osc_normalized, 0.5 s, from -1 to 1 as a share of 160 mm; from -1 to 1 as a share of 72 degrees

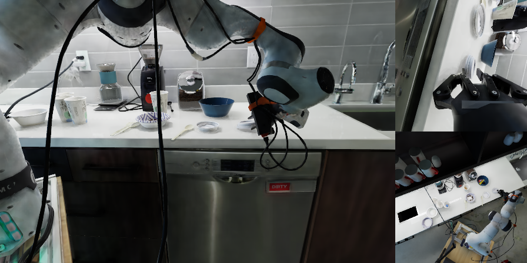R 753 -7 32, 18 81 -56, 11 55 83, 40. Camera 141 -564 297, 51 79 -34, 84 -55 -3

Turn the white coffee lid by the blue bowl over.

[-0.030, -0.135, 0.122, 0.004, 0.001, 0.001, 0.11]
